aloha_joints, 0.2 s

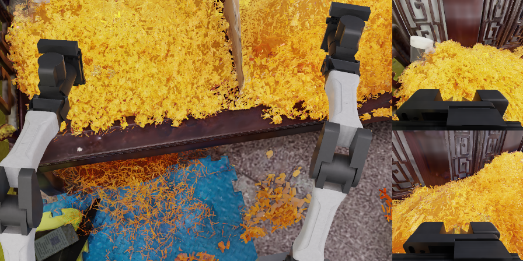R joints -22 131 106 -1 -1 -1, 596 -548 436, 85 -32 -42, -35 -94 0, 13. L joints -14 136 108 4 -1 0, 640 152 404, 89 -21 -41, -23 -97 -1, 21. Camera -71 -56 1562, 37 -6 -93, -17 -99 0
[-0.246, 2.374, 1.886, 0.064, -0.012, 0.003, 0.28, -0.385, 2.279, 1.856, -0.014, -0.026, -0.014, 0.17]

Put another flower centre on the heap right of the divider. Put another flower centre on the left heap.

[-0.249, 2.373, 1.869, 0.134, -0.006, 0.003, 0.50, -0.387, 2.287, 1.842, 0.078, -0.005, -0.002, 0.43]
